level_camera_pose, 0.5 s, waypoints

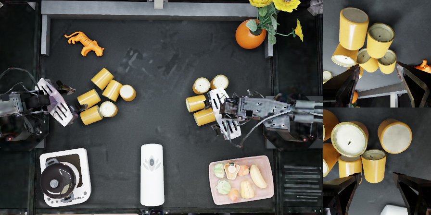R 181 782 23, -14 99 -7, 35 -2 -94, 54. L -246 757 80, 38 91 16, -65 15 74, 55. Camera 856, 3 100 7, 100 -3 0
R545696256486599493535498406054 L438689270538591516435515574055

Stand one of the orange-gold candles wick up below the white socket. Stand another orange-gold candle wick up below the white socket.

R545697256487599492534497406055 L438694271523596514448500585055
